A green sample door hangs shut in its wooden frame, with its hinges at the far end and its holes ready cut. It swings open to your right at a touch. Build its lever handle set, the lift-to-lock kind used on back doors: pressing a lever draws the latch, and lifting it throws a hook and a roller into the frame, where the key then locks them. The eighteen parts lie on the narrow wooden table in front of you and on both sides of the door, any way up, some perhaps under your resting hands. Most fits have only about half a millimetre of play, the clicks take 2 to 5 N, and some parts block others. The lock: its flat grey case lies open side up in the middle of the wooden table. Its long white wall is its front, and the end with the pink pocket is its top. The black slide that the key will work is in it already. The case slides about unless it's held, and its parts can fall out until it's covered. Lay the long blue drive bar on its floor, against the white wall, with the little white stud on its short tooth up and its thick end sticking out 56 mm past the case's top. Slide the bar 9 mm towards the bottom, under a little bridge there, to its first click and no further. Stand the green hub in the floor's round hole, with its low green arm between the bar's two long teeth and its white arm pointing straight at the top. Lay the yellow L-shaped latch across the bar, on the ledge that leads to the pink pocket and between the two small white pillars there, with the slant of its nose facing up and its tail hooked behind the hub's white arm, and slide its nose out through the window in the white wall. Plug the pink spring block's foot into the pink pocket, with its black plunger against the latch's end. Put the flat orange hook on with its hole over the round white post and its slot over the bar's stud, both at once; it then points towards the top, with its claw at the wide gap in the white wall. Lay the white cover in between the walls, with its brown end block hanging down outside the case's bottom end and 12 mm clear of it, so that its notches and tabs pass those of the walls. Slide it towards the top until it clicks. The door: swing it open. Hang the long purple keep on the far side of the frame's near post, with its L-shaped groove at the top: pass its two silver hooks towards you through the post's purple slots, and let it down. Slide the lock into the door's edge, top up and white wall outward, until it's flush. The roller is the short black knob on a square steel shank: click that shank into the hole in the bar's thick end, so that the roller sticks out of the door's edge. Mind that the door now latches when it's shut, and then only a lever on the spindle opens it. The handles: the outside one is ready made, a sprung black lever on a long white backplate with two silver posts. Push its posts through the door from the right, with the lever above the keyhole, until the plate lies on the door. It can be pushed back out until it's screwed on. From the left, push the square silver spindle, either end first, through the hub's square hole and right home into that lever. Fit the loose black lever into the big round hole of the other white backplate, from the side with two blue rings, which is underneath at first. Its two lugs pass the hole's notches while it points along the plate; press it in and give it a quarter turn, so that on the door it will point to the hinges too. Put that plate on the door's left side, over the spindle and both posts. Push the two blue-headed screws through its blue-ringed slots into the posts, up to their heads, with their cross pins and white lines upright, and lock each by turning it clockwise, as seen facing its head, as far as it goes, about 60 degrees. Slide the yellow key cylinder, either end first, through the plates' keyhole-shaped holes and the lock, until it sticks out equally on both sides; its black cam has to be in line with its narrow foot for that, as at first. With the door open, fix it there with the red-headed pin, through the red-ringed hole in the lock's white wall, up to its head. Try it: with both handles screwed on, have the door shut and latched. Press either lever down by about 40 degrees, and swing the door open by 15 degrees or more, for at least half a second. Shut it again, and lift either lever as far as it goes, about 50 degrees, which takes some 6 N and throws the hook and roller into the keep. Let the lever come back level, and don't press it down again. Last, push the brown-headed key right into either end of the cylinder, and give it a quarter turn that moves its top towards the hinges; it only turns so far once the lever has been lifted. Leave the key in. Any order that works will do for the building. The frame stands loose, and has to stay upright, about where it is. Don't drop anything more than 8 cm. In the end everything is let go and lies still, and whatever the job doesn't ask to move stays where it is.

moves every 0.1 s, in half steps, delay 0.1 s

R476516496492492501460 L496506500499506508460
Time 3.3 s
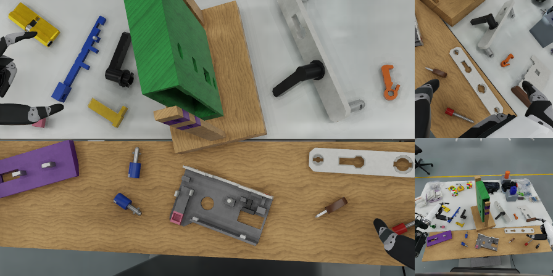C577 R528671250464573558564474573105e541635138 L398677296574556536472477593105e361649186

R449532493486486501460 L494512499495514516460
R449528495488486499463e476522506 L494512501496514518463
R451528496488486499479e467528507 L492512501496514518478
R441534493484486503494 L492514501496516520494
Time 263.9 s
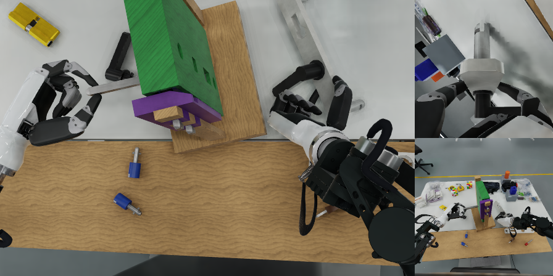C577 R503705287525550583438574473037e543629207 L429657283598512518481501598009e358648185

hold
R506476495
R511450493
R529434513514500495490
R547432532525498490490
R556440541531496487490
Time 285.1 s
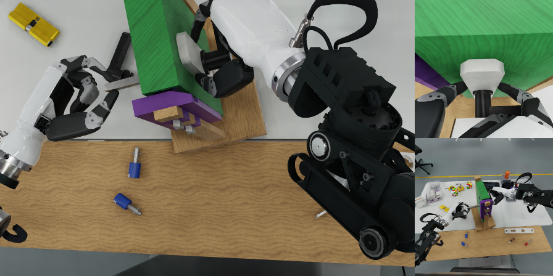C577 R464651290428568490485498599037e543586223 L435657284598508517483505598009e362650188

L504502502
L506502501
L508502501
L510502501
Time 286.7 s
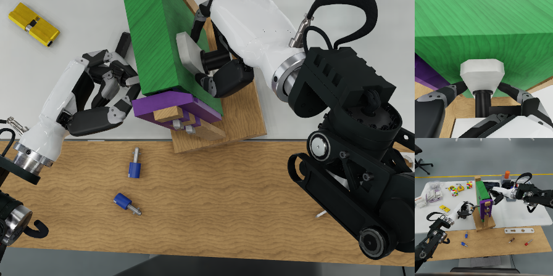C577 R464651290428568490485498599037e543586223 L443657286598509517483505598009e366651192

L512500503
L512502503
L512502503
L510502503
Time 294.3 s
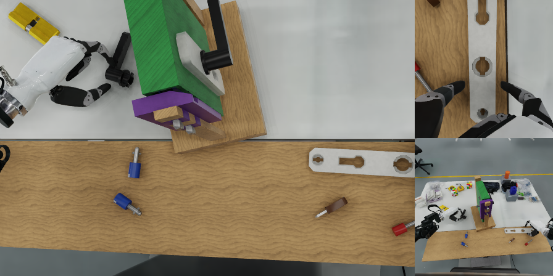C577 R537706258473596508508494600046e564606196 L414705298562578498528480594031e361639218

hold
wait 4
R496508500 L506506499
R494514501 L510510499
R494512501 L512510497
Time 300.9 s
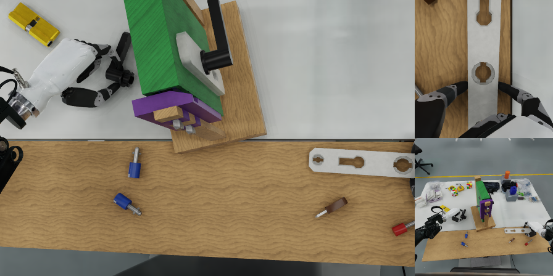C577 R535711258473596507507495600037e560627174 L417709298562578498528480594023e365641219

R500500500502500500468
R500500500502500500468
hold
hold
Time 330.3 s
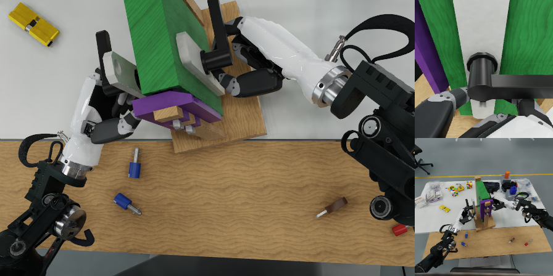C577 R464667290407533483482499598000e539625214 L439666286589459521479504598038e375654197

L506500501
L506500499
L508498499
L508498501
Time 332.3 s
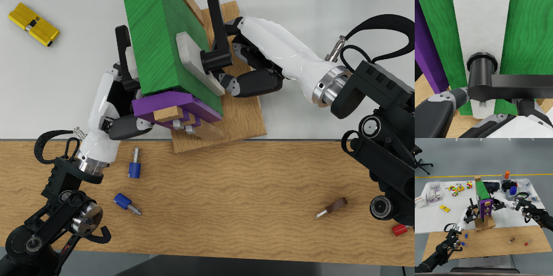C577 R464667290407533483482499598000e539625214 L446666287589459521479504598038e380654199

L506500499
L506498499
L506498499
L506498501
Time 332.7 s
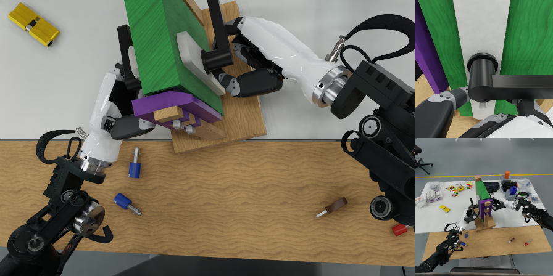C577 R464667290407533483482499598000e539625214 L447666287589459521479504598038e381654199

L506500501
L504500500
L504500500
L506500499
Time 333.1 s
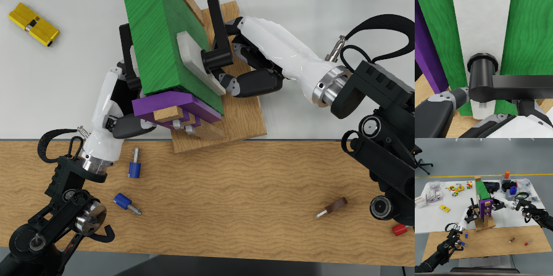C577 R464667290407533483482499598000e539625214 L447666287589459521479504598038e381654200

L506500499
L506500499
L506500501
L508500501
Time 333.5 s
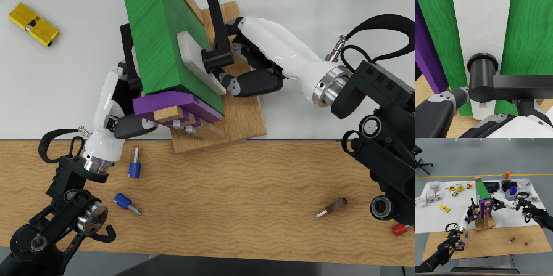C577 R465667290407533483482499598000e539625214 L448666287589459521479504598038e382654200

L508500501
L500500500
hold
hold
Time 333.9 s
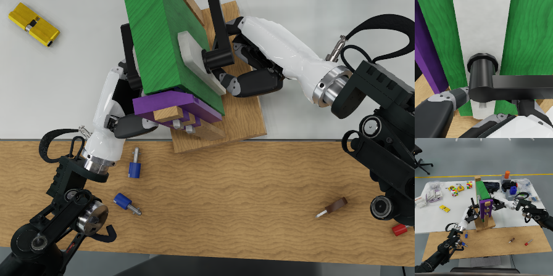C577 R465667290407533483482500598000e539625214 L448666287589459521479504598038e382654200

hold
hold
L502500500500500500524
L500500500500500500524
L500500500500500500518
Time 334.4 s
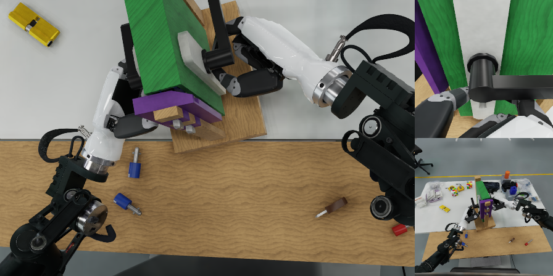C577 R465667290407533483482500598000e539625214 L448666287589459521479504598047e381654200

L500500500500500500505
hold
hold
hold
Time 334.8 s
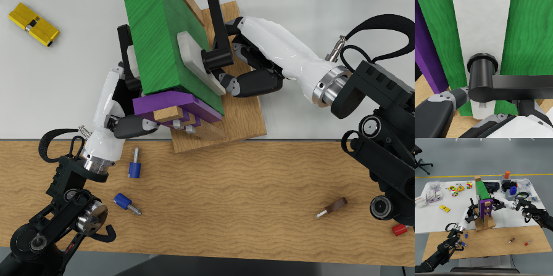C577 R465667290407533483482500598000e539625214 L448666287589459521479504598049e381654200

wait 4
L498500500
L494500499
L488500497
L482502496
L459506488501502506500
L438512478503504512500
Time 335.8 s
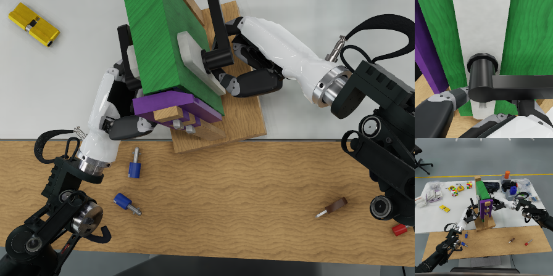C577 R464667290407533483482500598000e539625214 L444666286590461519480503598049e378654198

L456510484501502510500
L474514480504508518476
L475522472507514530476
L469530469505516536491
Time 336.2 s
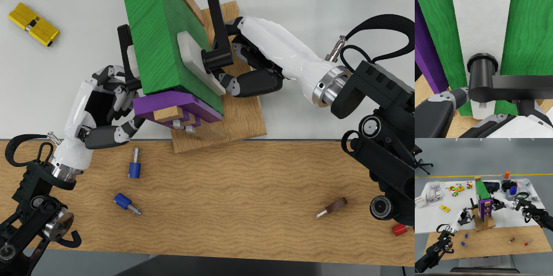C577 R464667290407533483482500598000e539625214 L437669281596474513486498599029e368651196

L473528466505516536500
L471528469507516535500
L471528469507516533500e459478488
L473526468507516533500e463478487
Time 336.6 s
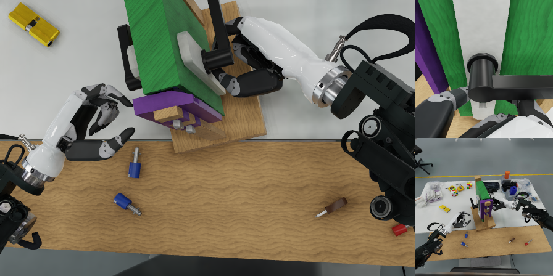C577 R464667290407533483482500598000e539625214 L432675274600500499501491600029e357646195

L471526469505514534500
L471526469505514536500
L473526466507516535500
L473526466507516533500
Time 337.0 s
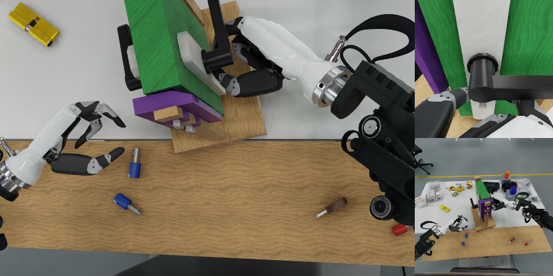C577 R464667290407533483482499598000e539625214 L427681268596526489514488598029e349640194

L471526469505516534500
L473526468505516534500
L473526466507516533500
L475526466507516535500
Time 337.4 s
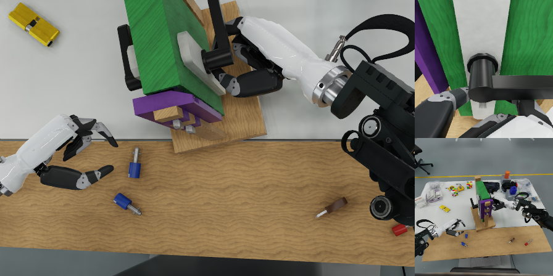C577 R464667290407533483482499598000e539625214 L422687261585550480529489595029e342633194

L475526466505516536500
L475524466505518534500
L475526468507518533500
L475528468507516533500
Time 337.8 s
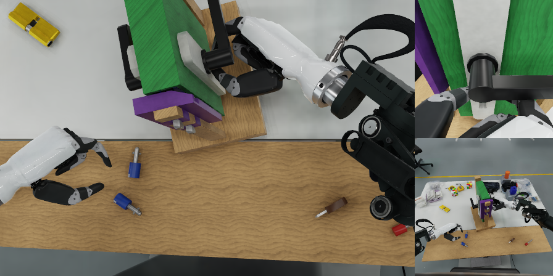C577 R464667290407533483482499598000e539625214 L417694254566571474542494590029e338627194

L479526468505514532500
L488516479504510520500
L501516488503506508500
L505524489
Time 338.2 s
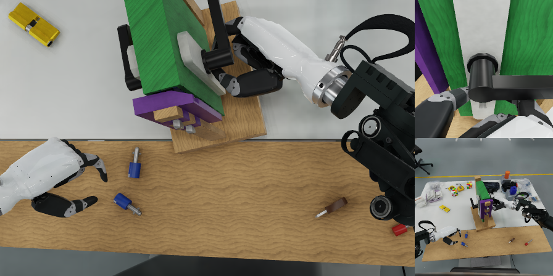C577 R464667290407533483482499598000e539625214 L414698249552581472550498587029e337625195

L507524489500500504500
L505520489
L507516491500502502500
L503516494
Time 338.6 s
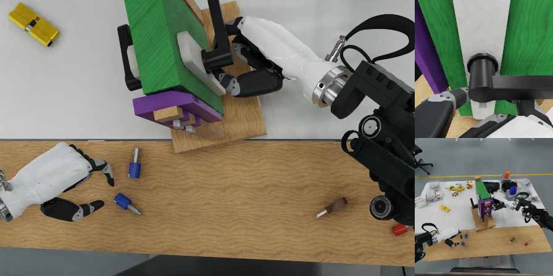C577 R464667290407533483482499598000e539625214 L416703247550582472550499586029e338627195

L504512496500500502500
L504512496500502502500
L505512493
L504508496500500502500
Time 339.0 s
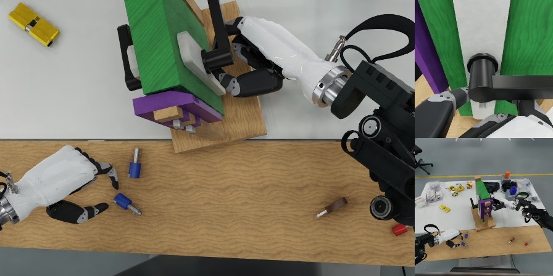C577 R464667290407533483482499598000e539625214 L416705246548583472551500586029e339628195

L502504498
hold
hold
hold
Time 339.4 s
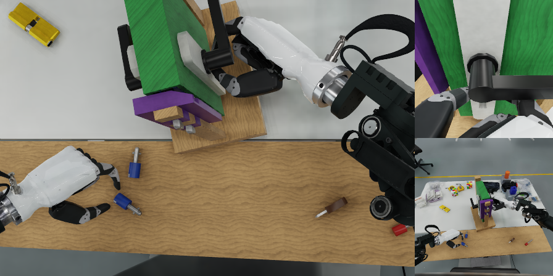C577 R464667290407533483482499598000e539625214 L416706246548583472551500586029e339629195

L504508496
L505514493
L506514495
L504512496
L504512498
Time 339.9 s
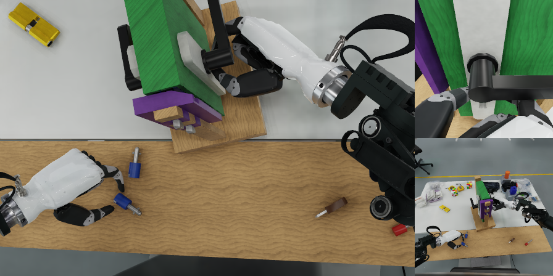C577 R464667290407533483482499598000e539625214 L418708245548583472551500586029e340631194

L504514496
L504510498
L504506498498500500489
L502504498500500500489
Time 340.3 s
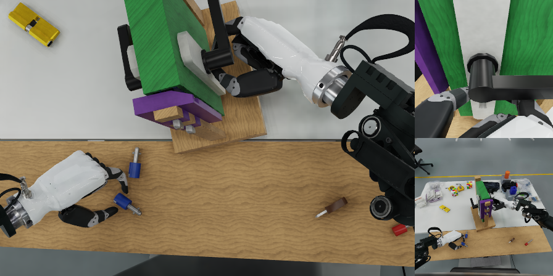C577 R464667290407533483482499598000e539625214 L418710244548583471551500586024e341632194

L500502500500500500480
L500502500500500500485
L500500500500500500488
L498500500500500500488
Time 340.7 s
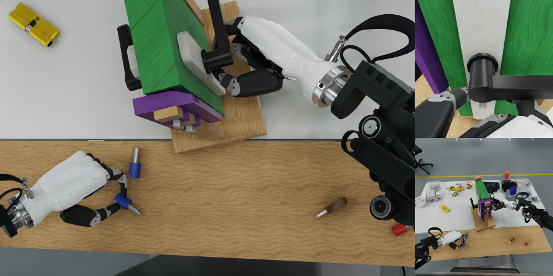C577 R464667290407533483482499598000e540625214 L419710244548583471551500586017e341631194

L498500500500500500488
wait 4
R526504498 L502470500498500500490
R552510493 L504440500496500498490
R552514497 L506448503
R544512480506500495500 L518452498489496495490
R544510458514498495500 L530442495477494490490
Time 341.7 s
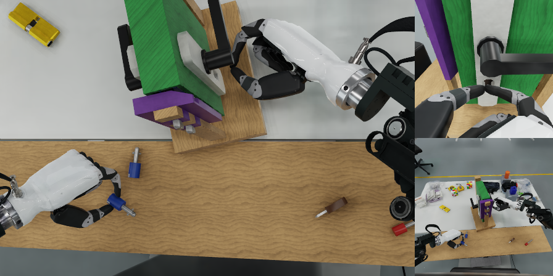C577 R472668288407534483481497598000e544625211 L420701243550580467549505587017e338628195

R544512458512500495500 L530444501481496490490
R531512449514502495537 L526452504483496491490
R516506434522500494537 L530452499481494492490
R515506424521498492521 L530448501481494492490
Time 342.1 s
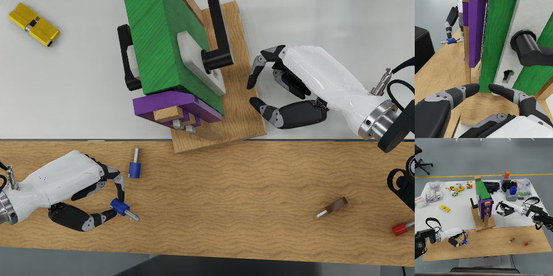C577 R478669277409539487480485597027e551624202 L426690243557570457546516587017e338627197

R512506453512500495506 L520468500489498493490
R506498455514500497500e520504458 L522466502487498493490
R497490440524498494500 L532452497477494490490
R496496434520498494500 L532448501481494490490
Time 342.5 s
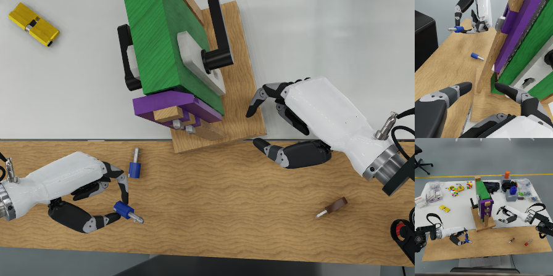C577 R478668266411545492478471593029e557624193 L431682243563560450544526586017e339627200

R491486441520498494500 L532450499481496490490
R481474442525496492500 L534446499477494488490
R479476448522496494500 L530452499481496490490
R469462449524496494500 L534446499477494490490
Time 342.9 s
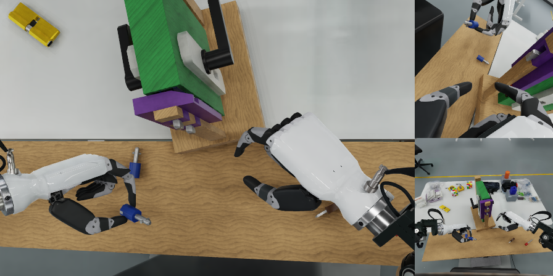C577 R474663254413550498473457586029e561622186 L437672242569546444543536583017e341627204

R453448442531494491500 L544432496469492487490
R442434437535494493500 L548424498470492485490e506482544
R440432441533494493500 L546426498470492485490e504472548
R450458462522496496500 L524460498483498493490
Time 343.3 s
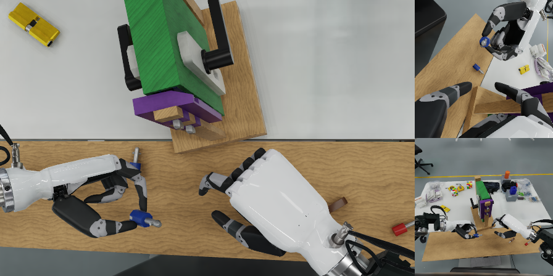C577 R463652242417556507466440572029e563621182 L446658241577523441542552575017e342626209

R466486485510498501500e487530489 L506490499
R475498492504498502500e483532488
R477504490 Le491470517
R482500496502500500500 Le490462521
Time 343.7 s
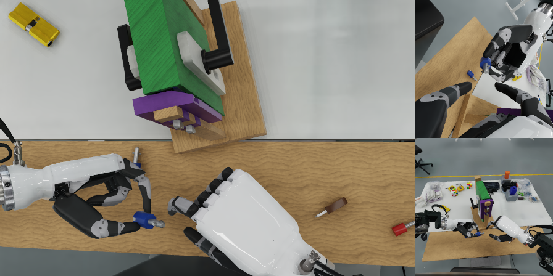C577 R458650240417556509464436568029e561624181 L447656241577521440543552574017e342624212

R486498497
R488500497
R488500495502500500500
R486498495e489518491 Le493468517
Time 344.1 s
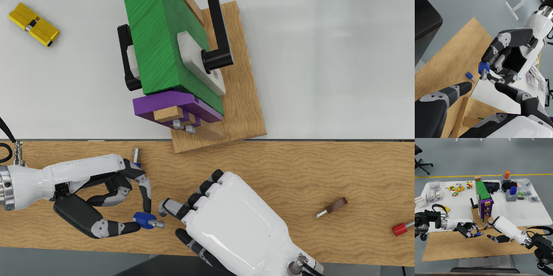C577 R455650239418556510464435567029e560626181 L446656241577522440543552574017e341620214

R488498497502498500500e489518491 Le493466517
R494500497
R498500500
hold
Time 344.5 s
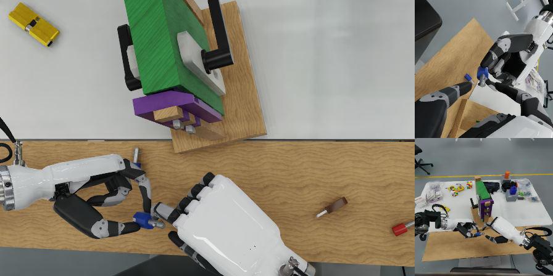C577 R454650239418556510463435566029e558628180 L446656241577522440543552574017e341618216

hold
hold
hold
hold
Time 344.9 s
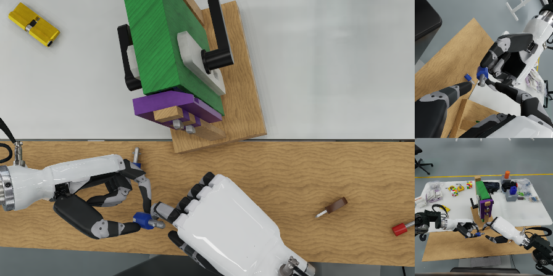C577 R454650239418556510463435566030e558628180 L446656241577522440543552574017e340617216

hold
hold
R488510501
R476518502500502500500
R472518501
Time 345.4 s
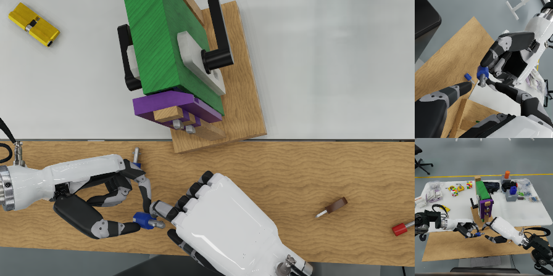C577 R452652239418557511463435566030e557630181 L446656241577522440543552574017e340617216

R474514500
R480512500500502502500
R484508499
R486506499
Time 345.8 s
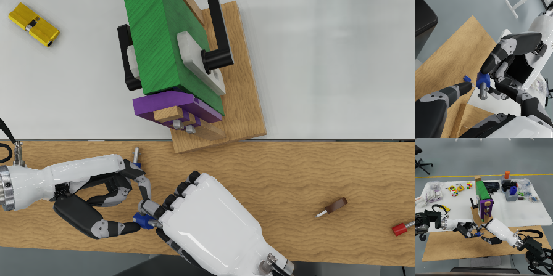C577 R448655239418556512464434567030e553634181 L446656241577522440543552574017e340617216

R488506501
R488506499
R490506499
R490504501
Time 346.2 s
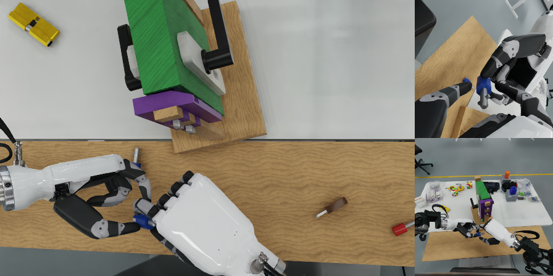C577 R445656240418556512465434567030e551636182 L446656241577522440543552574017e340617216

R492504501500502500483
R494502499500502500483e493508491
R498500496500500500477
R498498496500498500485
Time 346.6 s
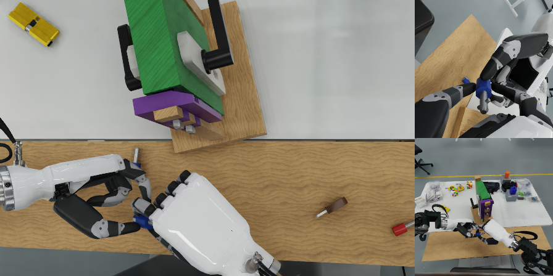C577 R445657240418556513465435567017e550637181 L446656241577522440543552574017e340617216

R498498498500498500487
R498498498500498500488
R498498498500500500488
hold
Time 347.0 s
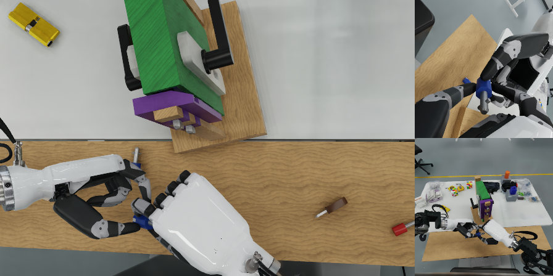C577 R445657240419557513465435567017e550637181 L446656241577522440543552574017e340617216

hold
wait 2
L500500500500500500524
L500500500500500500524
L500500500500500500513
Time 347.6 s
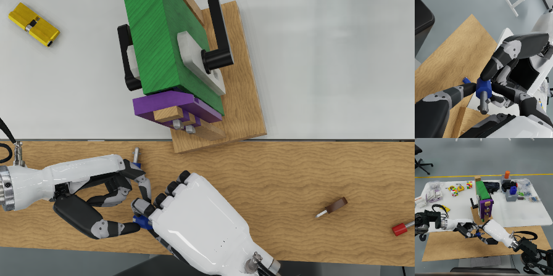C577 R444657240418556512465435567017e550637181 L446656241577522440543552574028e340617216

L500500500500500500505
hold
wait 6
L498498502
L496498504
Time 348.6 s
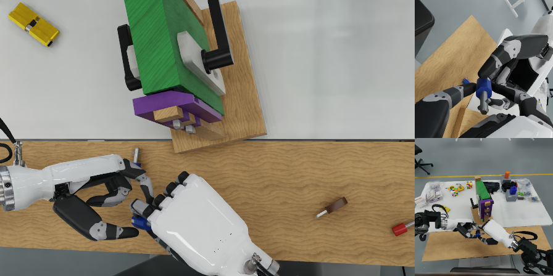C577 R444657240418557512465435567017e550637181 L446656241577522440543552574029e340617216

L491498509
L485496513
L466488527500496498500e486466499
L451480539500494496500e479458494
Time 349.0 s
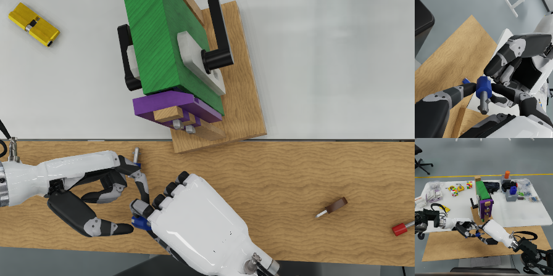C577 R444657240418557512465435567017e549638182 L443654244577521440543552574029e339614215

R480480504507494507490 L451486531497490490500
R459460510513488515490 L461486516496486480500
R457456512513488515490 L470494505494488482500
R455454512513488515490 L474496502495488484500
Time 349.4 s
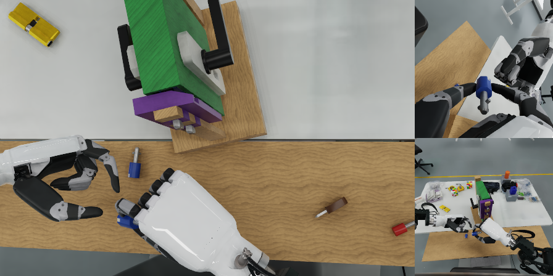C577 R439652241414550511466428561017e546639185 L435651248583511446543549576029e335610210

R449450513516488517490 L474492500494484480500
R457456512515490513490e462520522 L476496500494488482500
R457456510515488513490e458518522 L474498500495488484500
R449454509514486517490 L472494501494484480500
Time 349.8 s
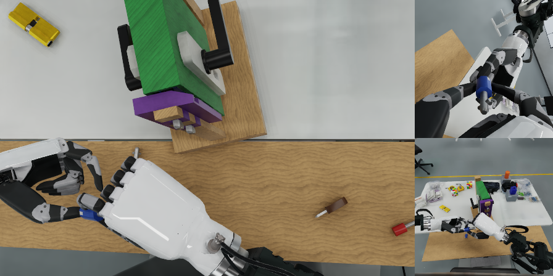C577 R430644243409541508468419550017e540642190 L430648249588496454543545578029e332609205

R455456510513488515490 L476498500495488484500
R476474504507494507490 L474496500494486480500
R492488501 L470488501494482474500
R498496500 L464494497490482475500
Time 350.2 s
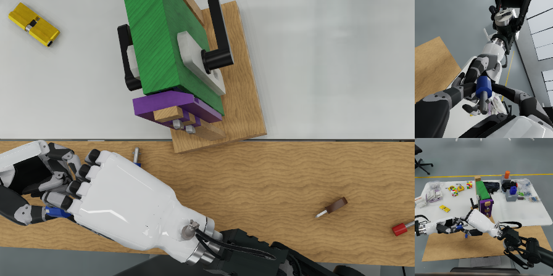C577 R425639244406535506471415544017e534644194 L424646249591480464541541581029e331609200

R498496500 L464492499491482473500
R498496500 L466492501491480473500
R498496500e495506492 L472492499492482477500
Re495506490 L480496498495488484500
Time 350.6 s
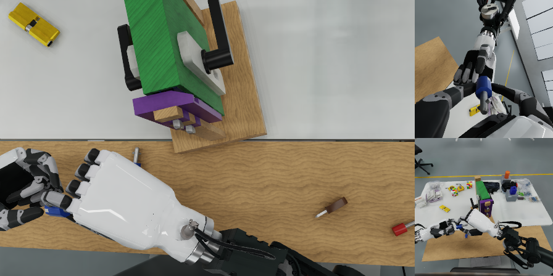C577 R425638245406535506471415544017e534644194 L417643249589460478538538584029e331611195

R498502496 L498494496497494490500
L508492497497496494500e502516480
L510488497497496494500e502516478
L508492495
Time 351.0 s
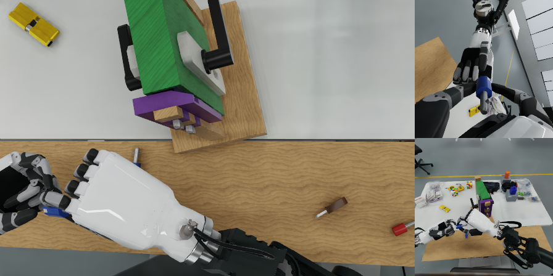C577 R425638244406534505471415544017e534645193 L418641249587455482537537585029e331613193

L508494495500498496500
L508492497
L508492497498498496500
L506494497e503512484
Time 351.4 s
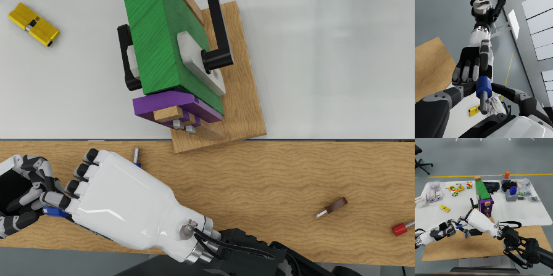C577 R425638244406534506471415544017e533645193 L419640248586453483537537585029e331615191

L504498498e503512484
hold
hold
hold
